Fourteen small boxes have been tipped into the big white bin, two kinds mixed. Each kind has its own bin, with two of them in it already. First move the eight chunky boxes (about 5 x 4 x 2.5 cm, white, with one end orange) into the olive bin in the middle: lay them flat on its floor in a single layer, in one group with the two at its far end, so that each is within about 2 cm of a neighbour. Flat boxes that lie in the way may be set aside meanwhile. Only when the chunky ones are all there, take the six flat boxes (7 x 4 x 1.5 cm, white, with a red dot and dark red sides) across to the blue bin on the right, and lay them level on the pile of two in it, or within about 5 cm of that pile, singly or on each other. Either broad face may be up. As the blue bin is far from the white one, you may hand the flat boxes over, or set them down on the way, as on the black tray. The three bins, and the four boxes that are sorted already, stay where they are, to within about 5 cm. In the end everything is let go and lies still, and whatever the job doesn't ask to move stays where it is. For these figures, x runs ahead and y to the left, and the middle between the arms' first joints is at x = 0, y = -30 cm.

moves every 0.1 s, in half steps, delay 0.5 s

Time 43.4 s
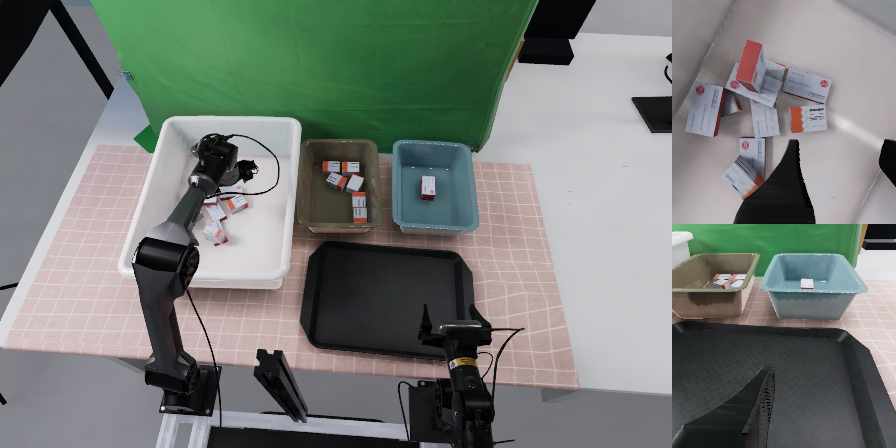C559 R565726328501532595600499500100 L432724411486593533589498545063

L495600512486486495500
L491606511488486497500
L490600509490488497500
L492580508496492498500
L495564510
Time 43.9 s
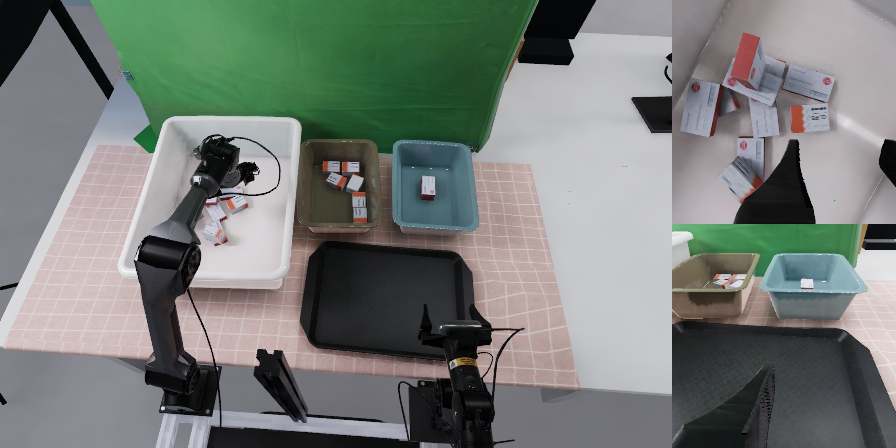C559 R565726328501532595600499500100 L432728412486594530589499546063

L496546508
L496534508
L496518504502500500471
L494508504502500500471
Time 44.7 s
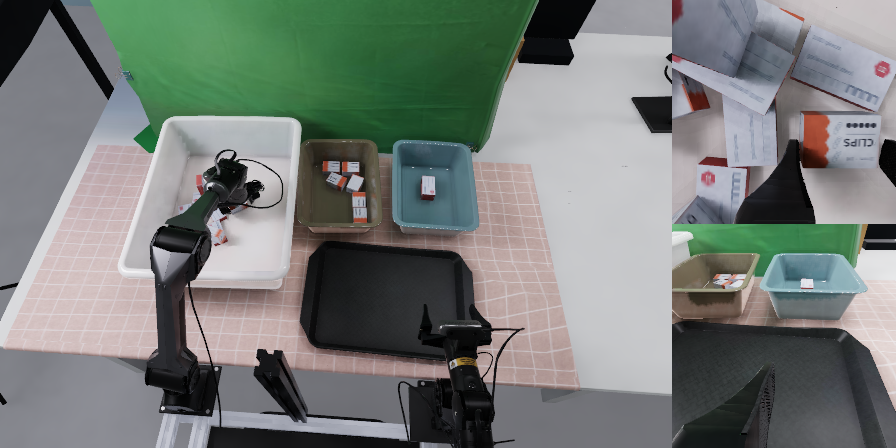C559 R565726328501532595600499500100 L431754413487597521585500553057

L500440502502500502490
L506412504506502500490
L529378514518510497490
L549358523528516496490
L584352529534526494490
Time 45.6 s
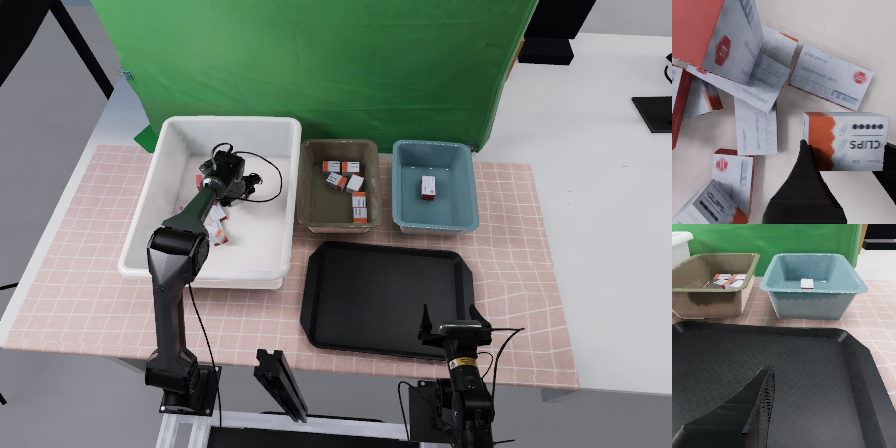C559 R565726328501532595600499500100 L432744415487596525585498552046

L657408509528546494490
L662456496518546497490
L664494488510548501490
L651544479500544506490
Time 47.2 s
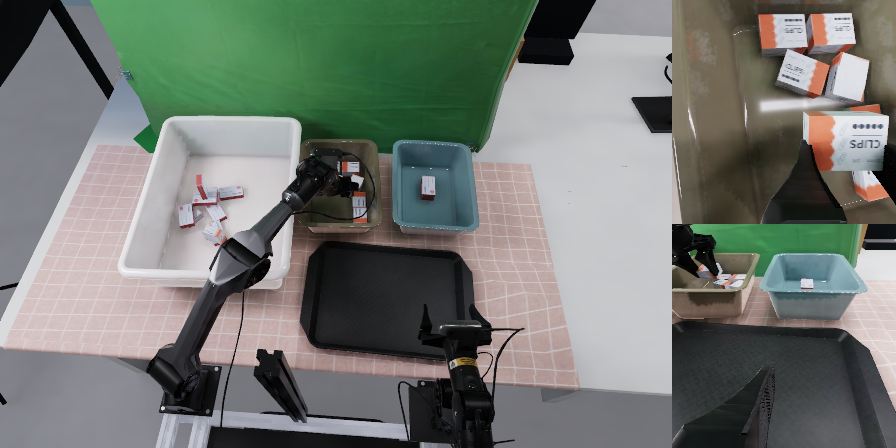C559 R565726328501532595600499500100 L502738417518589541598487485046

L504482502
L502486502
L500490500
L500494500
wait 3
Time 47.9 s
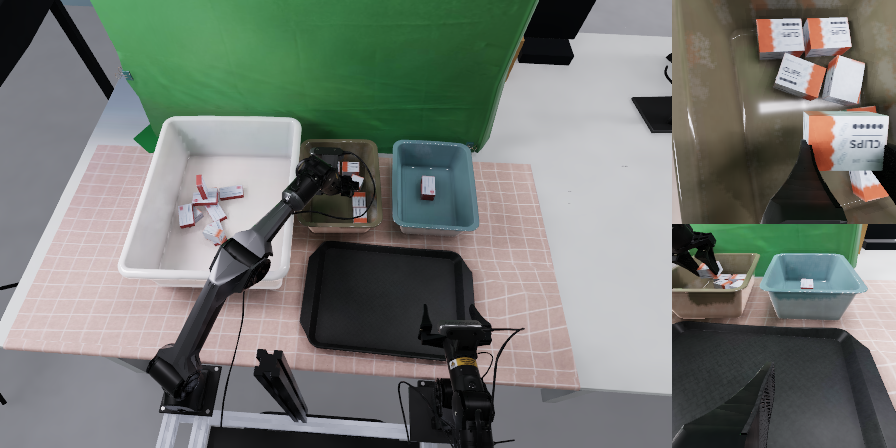C559 R565726328501532595600499500100 L503737417519589542598486484046

hold
L500520500498500504490
L502538502499502510490
L502564508501502510490
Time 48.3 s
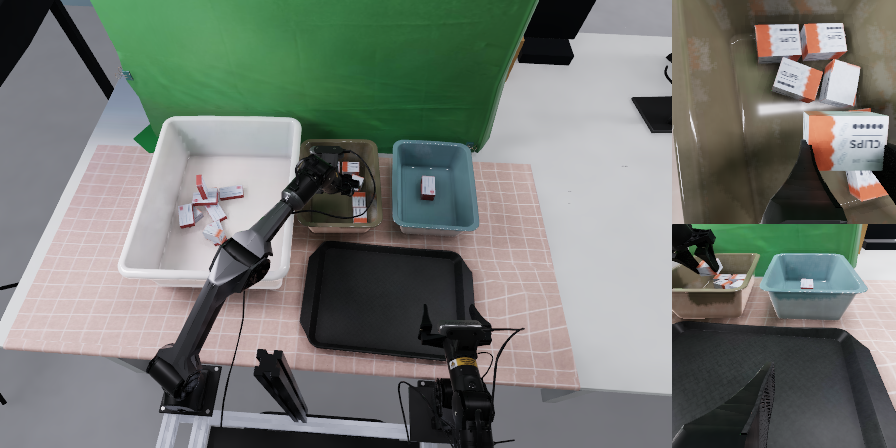C559 R565726328501532595600499500100 L503736418520588543598486484046

L505586510499502510490
L505588514500500506490
L505582514
L503566512
L503552510
L500536506
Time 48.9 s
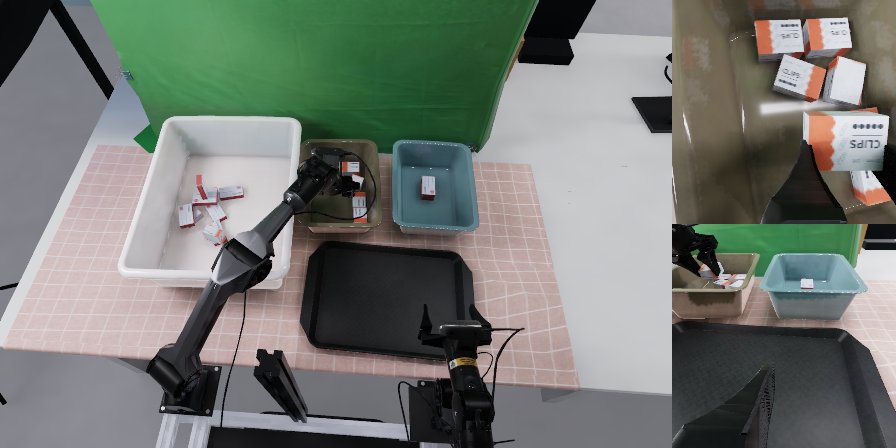C559 R565726328501532595600499500100 L503740418518589543598488483046

L498526504
L498520502
L498518502
L498520502500500504518
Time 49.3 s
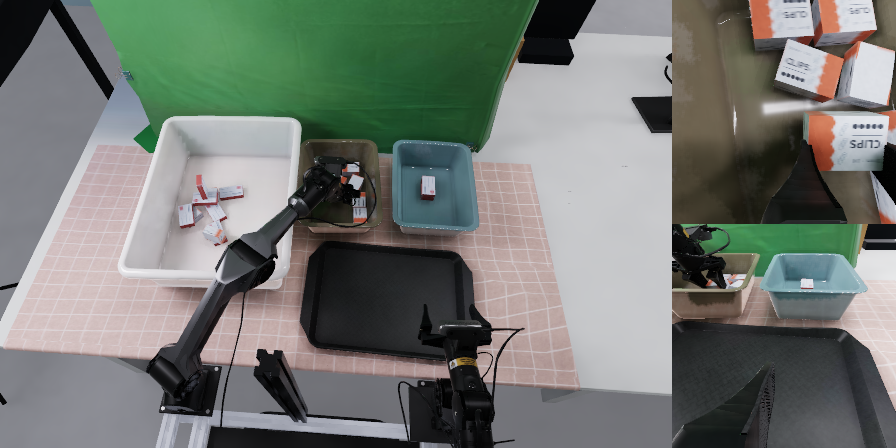C559 R565726328501532595600499500100 L504750420517589543598489482046

L498522502498500504518
L498520502498500502512
L500510500
L498490496
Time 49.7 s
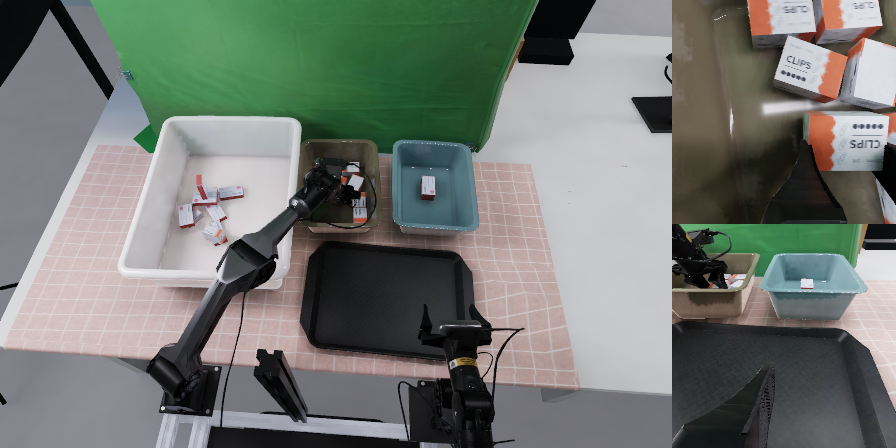C559 R565726328501532595600499500100 L504751420517589543598489482046

L496476492
L495446488502500500500
L495420486
L495392488510500493506
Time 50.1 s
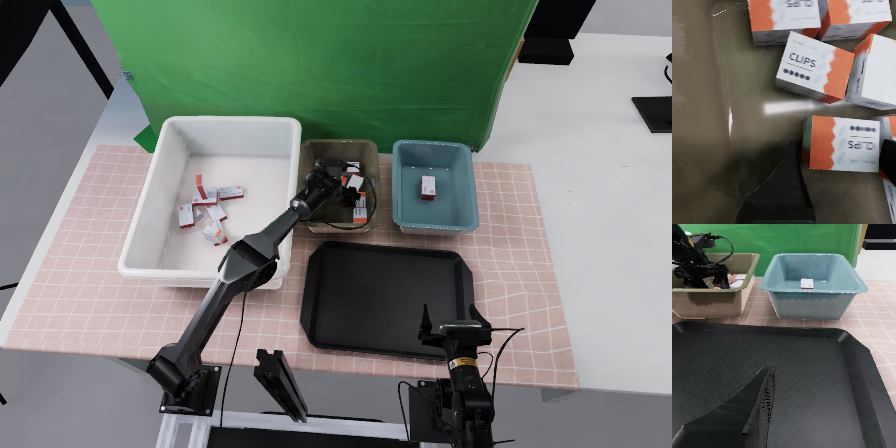C559 R565726328501532595600499500100 L504753420516589543598490482063

L494372492516500491506
L476356497521500489507
L460352502523502491505
L416380505518502499500
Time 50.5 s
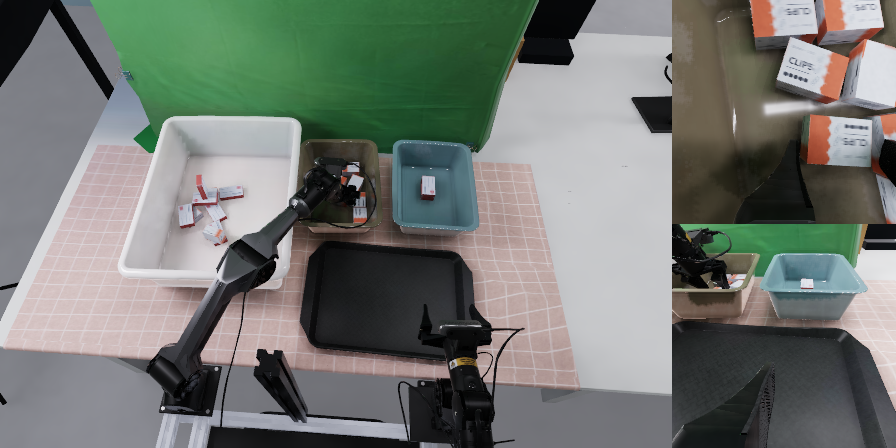C559 R565726328501532595600499500100 L503749420517589543598490483063

L378408507511502509500
L348444503501502516500
L339468493493502520500
L340488477485504521500
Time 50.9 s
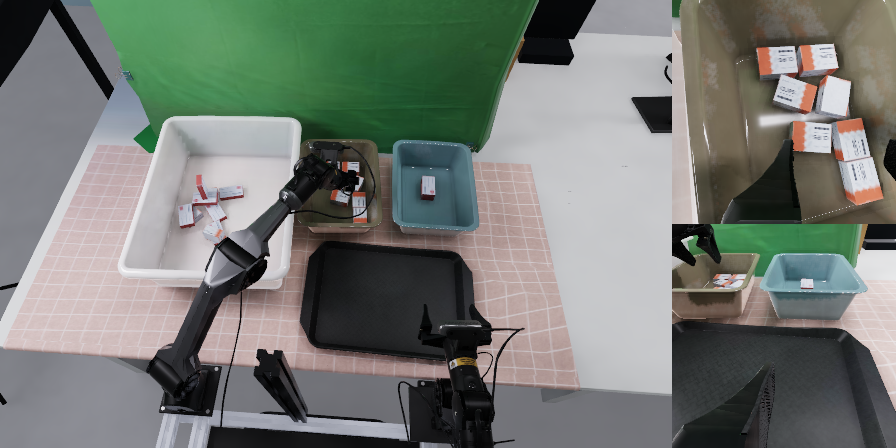C559 R565726328501532595600499500100 L502725419522583552597486481073

L342498465481506523500
L343510451477506521500
L346516441475508521500
L353528426471508518500
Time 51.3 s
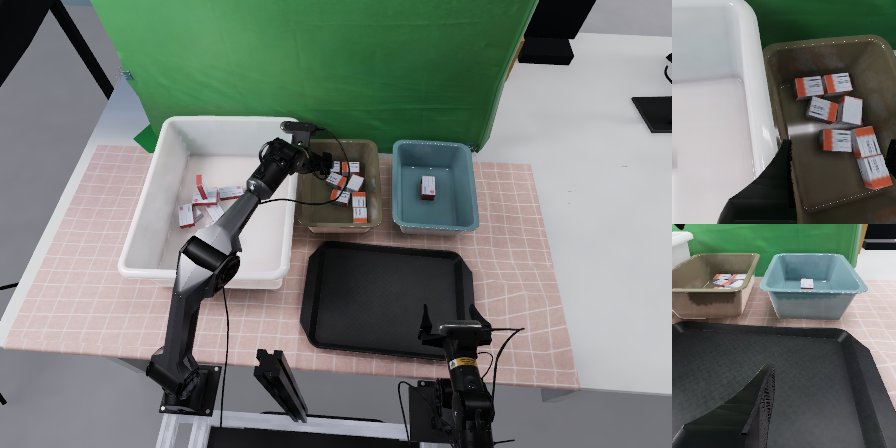C559 R565726328501532595600499500100 L483712420518581556598492480073

L361536416469510518500
L372552405465510514500
L384564399463512512500
L402570398462512508500
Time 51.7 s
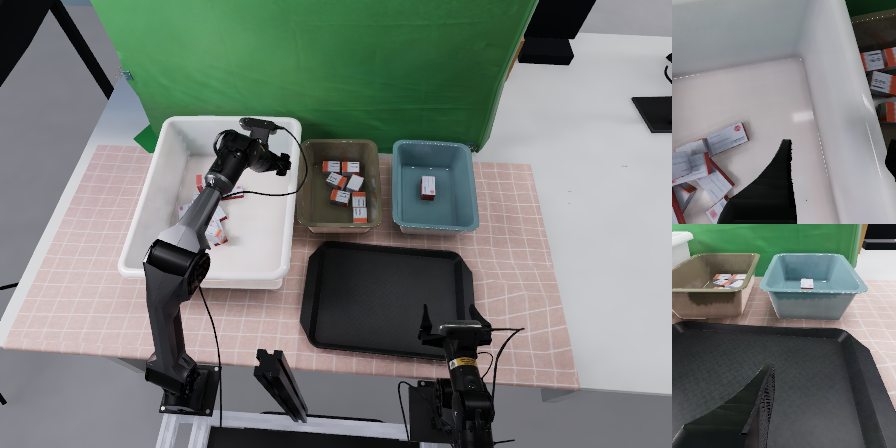C559 R565726328501532595600499500100 L452711415508588547598503478073

L418570401464510506500
L452564431476508501500
L477560457486504499500
L495538480494502498500
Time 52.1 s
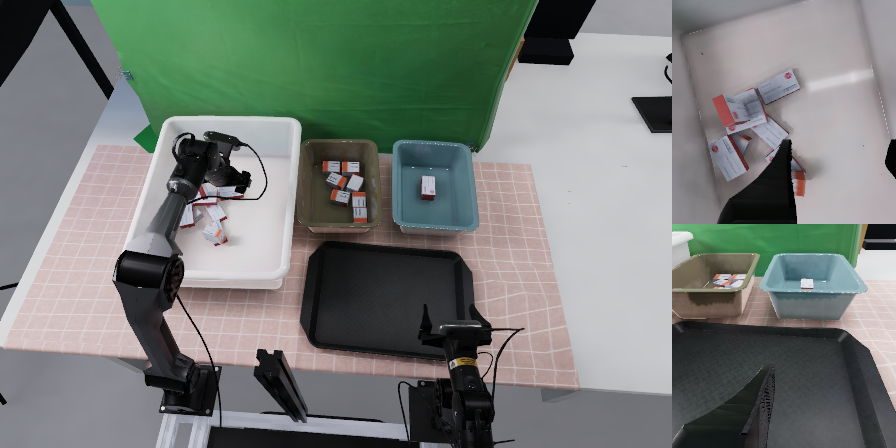C559 R565726328501532595600499500100 L429718401501595531596508473073

L502518492
L502506496
L502504496
L504504496
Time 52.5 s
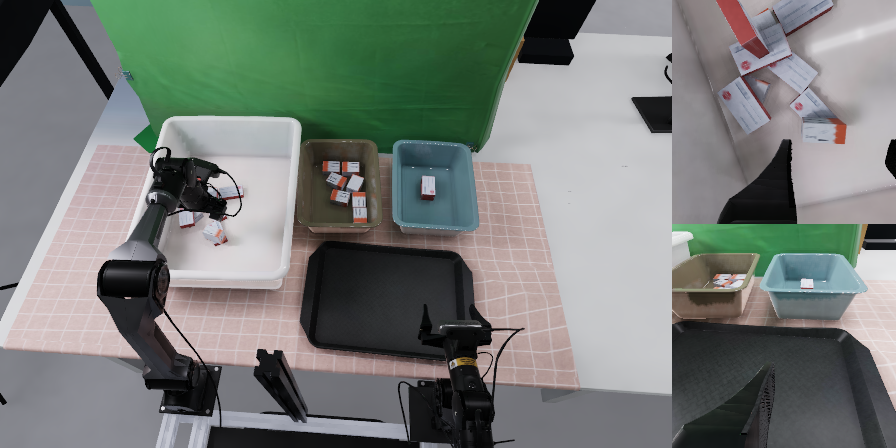C559 R565726328501532595600499500100 L418728389499599516595507468073

L504504494
L502504496
L502502498
hold
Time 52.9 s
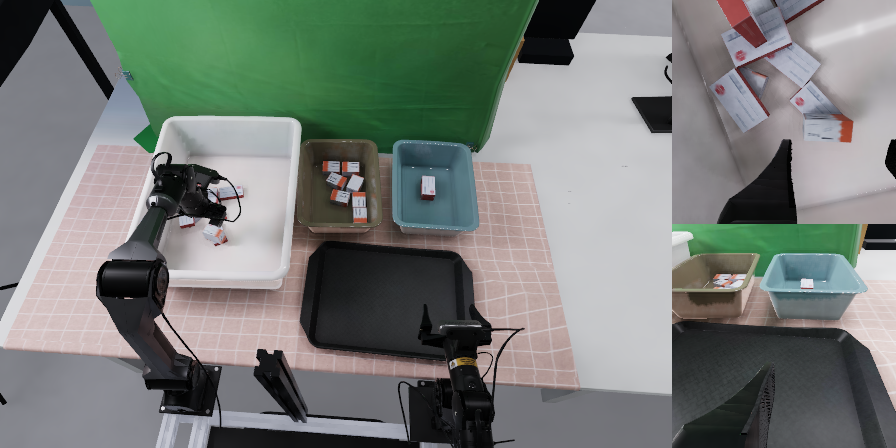C559 R565726328501532595600499500100 L418730388499599516594506468073

hold
hold
L500520498492500500500
L500540498484500501500
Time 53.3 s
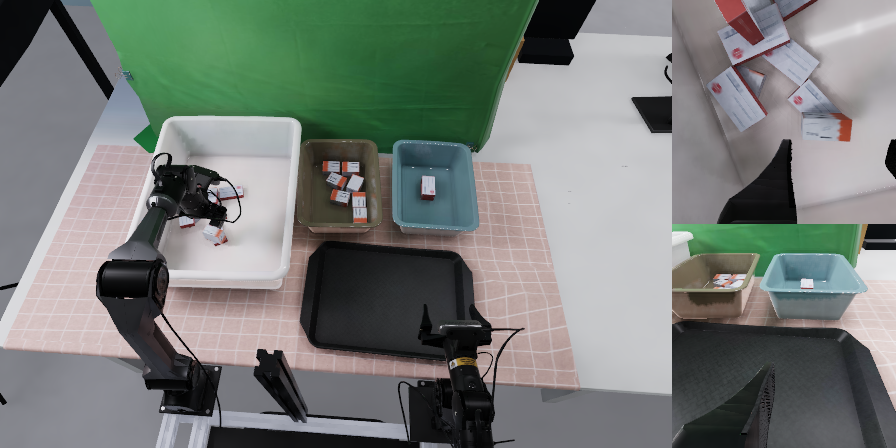C559 R565726328501532595600499500100 L418731388499599515594506468073

L500564496472500500500
L498578494462500500500
L500572494470500500500
L500564496480500501500
L500550498490500501500
L500540500
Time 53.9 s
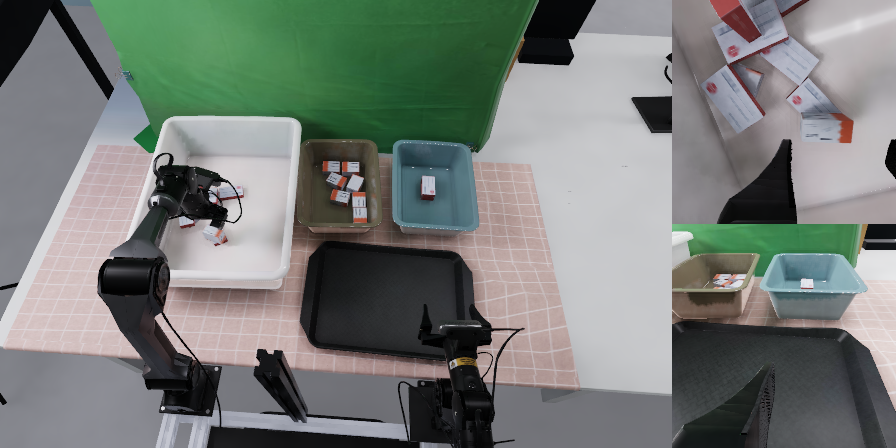C559 R565726328501532595600499500100 L418736388499599510594504467073

L498528498
L500518498
L500512498
L500510498
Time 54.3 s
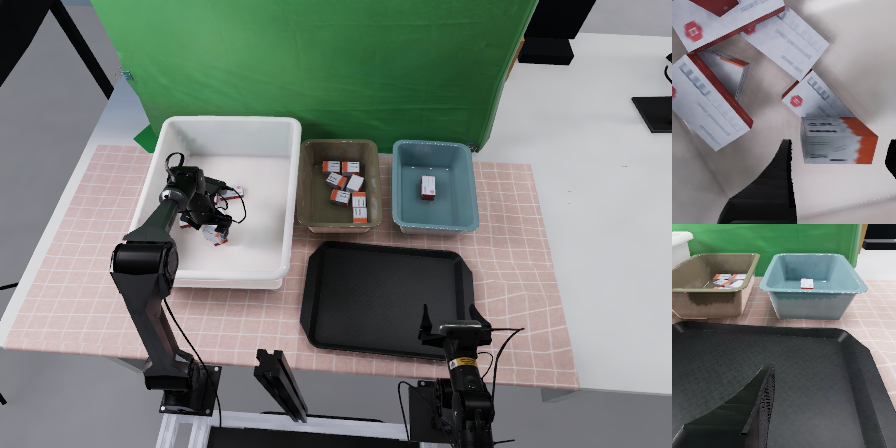C559 R565726328501532595600499500100 L418745387499600498594500467073

L498512498496500500461
L498514498496500500461
L500510498498500500476
L500508498498500500484
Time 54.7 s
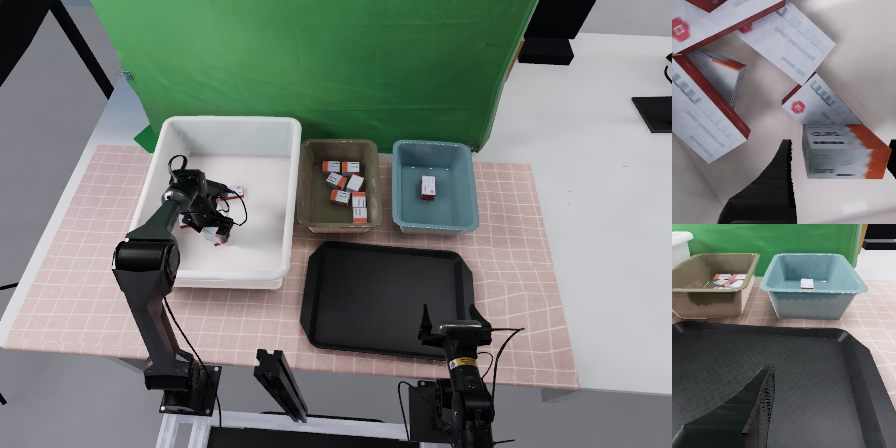C559 R565726328501532595600499500100 L418748387499600497594500467073

L500492498498500500484
L500478498498500500484
L502452498504502498490
L504428500510504495490
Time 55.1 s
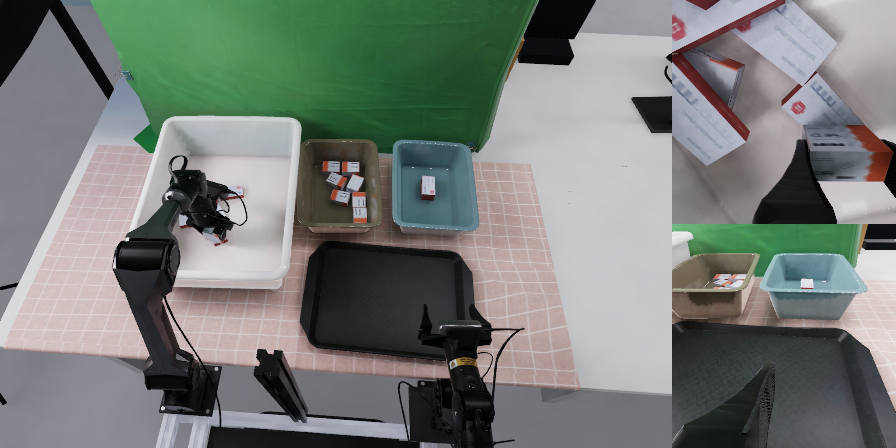C559 R565726328501532595600499500100 L418748387499600496594499467052

L520416499519516481490
L532412498526526468490
L544418499532538458490
L550426499533542452490
L553444511537544450490
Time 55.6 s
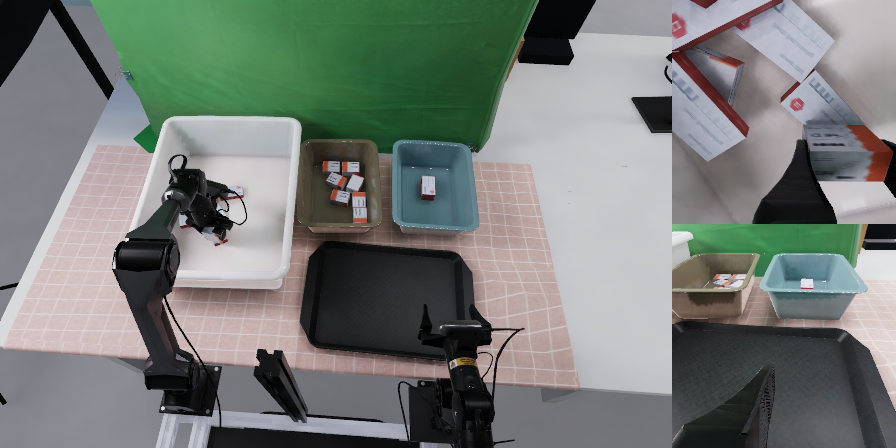C559 R565726328501532595600499500100 L419746386500600496594499467052

L555456519541544448490
L550474531543540449490
L542486540543534449490
L529496548545530455490
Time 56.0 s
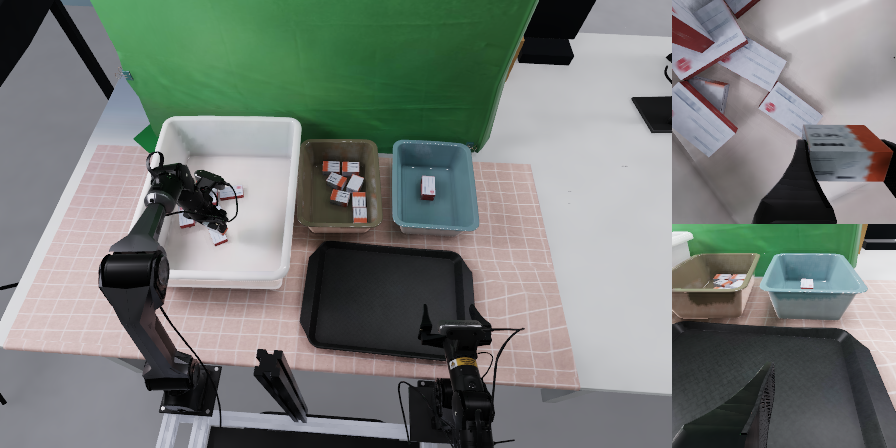C559 R565726328501532595600499500100 L424734386518598508587488453052

L517504553546526459490
L507508550544526467490
L501510544543526473490
L510520527527522482490
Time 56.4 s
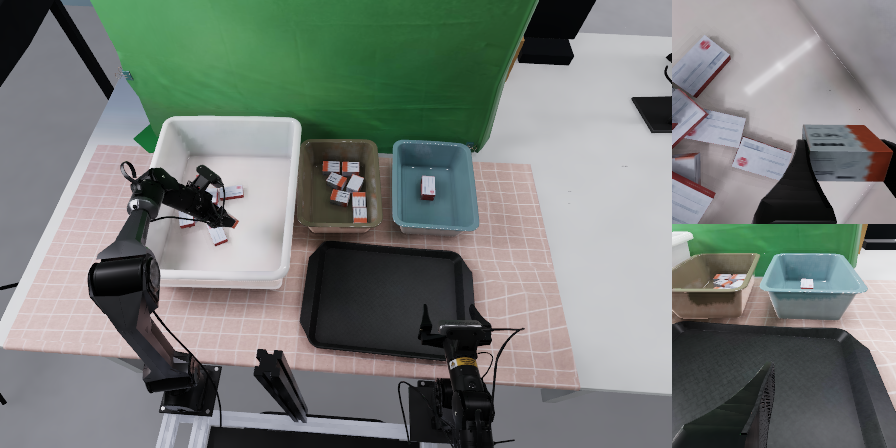C559 R565726328501532595600499500100 L432729389549585519568477431052

L519524517515520489490
L517510509508512494490
L514496505506508496490
L512486501504506496490
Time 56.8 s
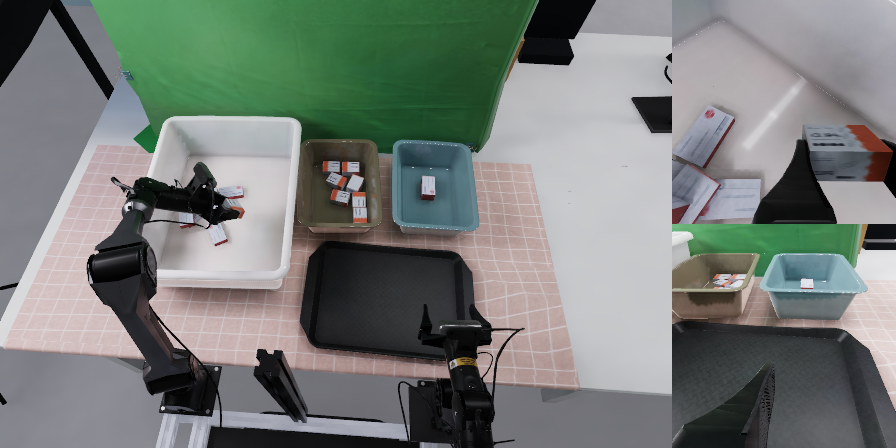C559 R565726328501532595600499500100 L434733399570565530551483416052

L510484501504506496490
L510484501504506496490
L510484501502504496490
L508488500
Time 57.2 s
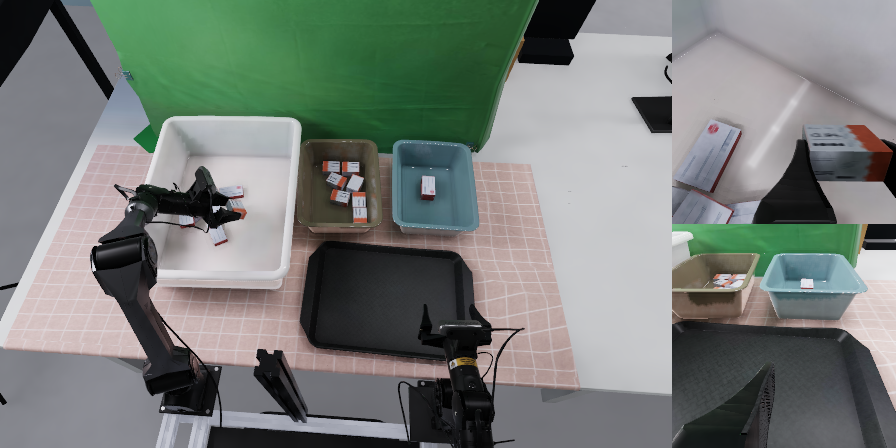C559 R565726328501532595600499500100 L434738400573562529546486412052

L506492500
L504496500
hold
hold
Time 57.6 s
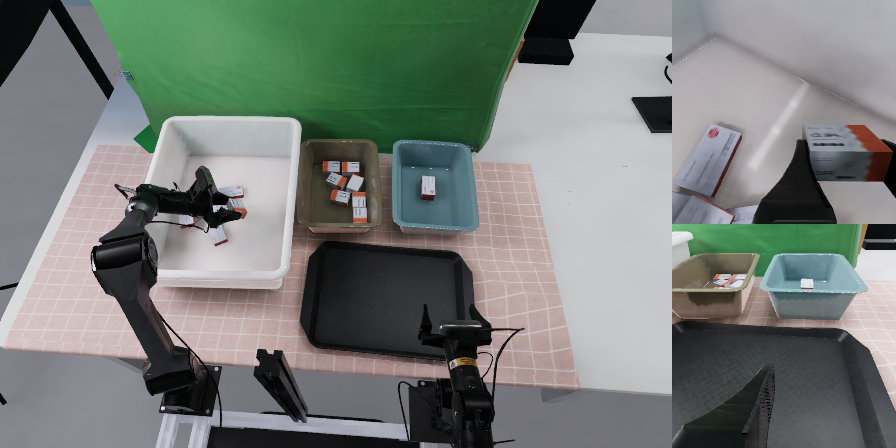C559 R565726328501532595600499500100 L434737401574561528545487411052

hold
hold
L503512512502500494490
L506524526503500490490
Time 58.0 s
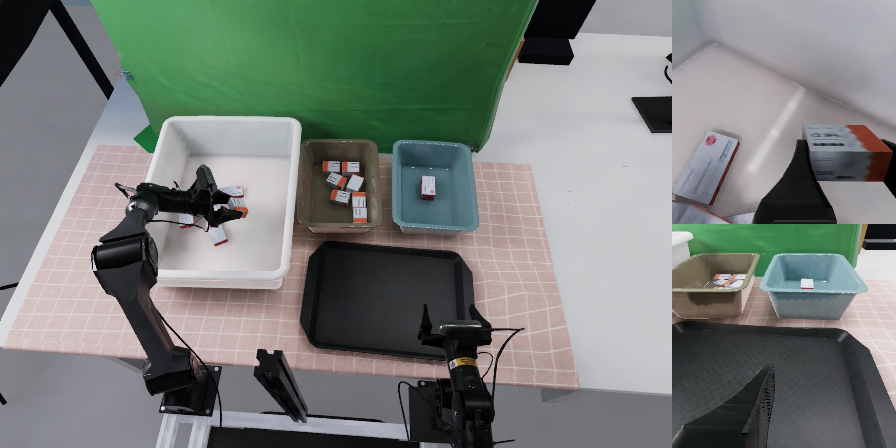C559 R565726328501532595600499500100 L435736401575560528543487411052

L516546529503508488490
L523560525503516490490
L527560516502518494490
L527554508502518496490
L520540505502512498490
L516530503502508498490
L510518501502504500519
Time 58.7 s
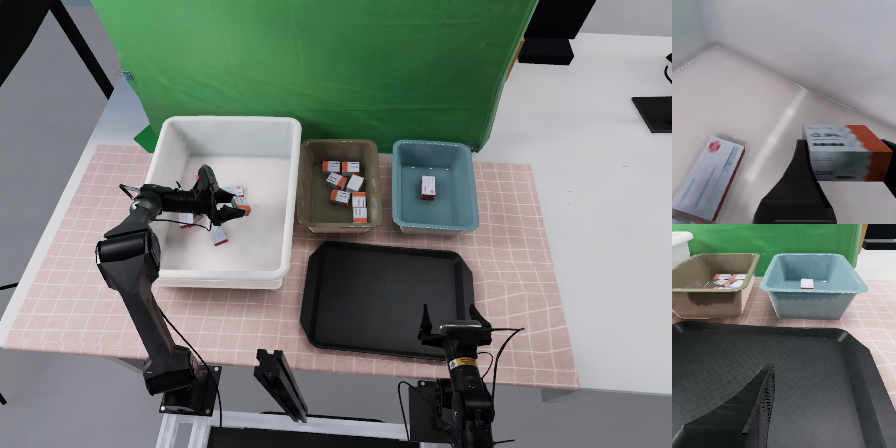C559 R565726328501532595600499500100 L437742405579555526540485410052

L504510502502502500519
L502506500502500500513
L500506500
L492494496
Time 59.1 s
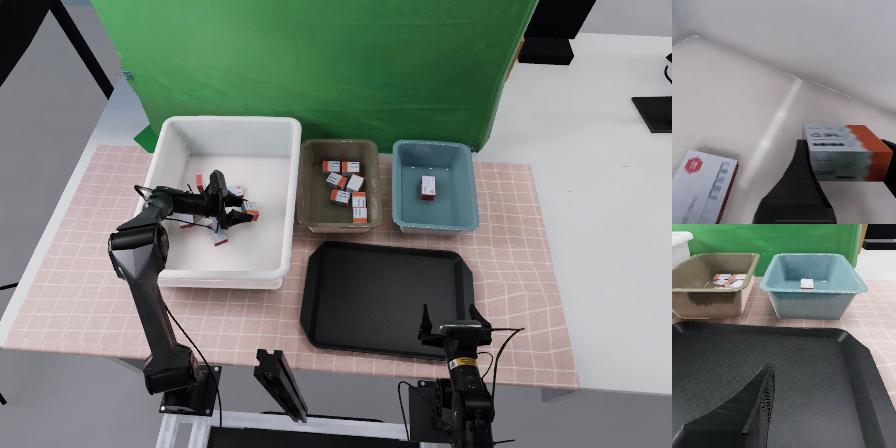C559 R565726328501532595600499500100 L441749406582553521534484407052

L486482493500498502500
L481460487498490508500
L481440479495484514500
L492442470490494533500
